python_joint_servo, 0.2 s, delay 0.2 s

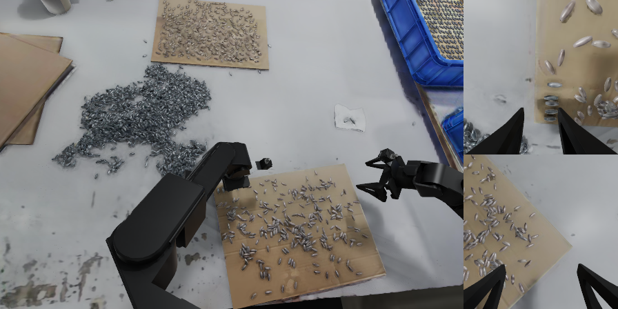R joints -42 47 54 -88 -58 23 49, 483 -194 113, 36 50 -79, 82 -57 1, 79. L joints 69 -29 -92 60 59 -43 -62, 508 191 45, 1 0 -100, -99 -16 -1, 38. Camera 259 284 820, 39 -12 -91, -8 -99 10
right.servo_j([-0.741, 0.816, 0.937, -1.539, -1.013, 0.397, 0.853])
right.gripper.move(0.079)
left.servo_j([1.197, -0.503, -1.609, 1.055, 1.026, -0.753, -1.075])
left.gripper.move(0.038)

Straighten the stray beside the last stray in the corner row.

right.gripper.move(0.080)
left.servo_j([1.174, -0.492, -1.609, 1.055, 1.003, -0.740, -1.053])
left.gripper.move(0.040)
